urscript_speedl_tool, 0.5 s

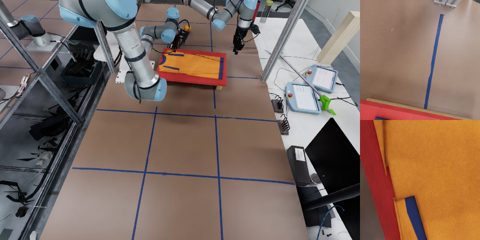R -32 810 1212, 3 96 29, -40 28 -87, 33. L 392 772 1129, -5 99 -10, 13 -9 -99, 33. Camera 979, 0 82 57, 100 0 0

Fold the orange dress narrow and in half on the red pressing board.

speedl(in_tool([-0.025, 0.073, -0.002, -0.09, 0.11, 0.54]), a=5) # right
rq_move(159) # right
speedl(in_tool([-0.232, -0.124, 0.033, 0.02, 0.04, -0.54]), a=5) # left
rq_move(157) # left
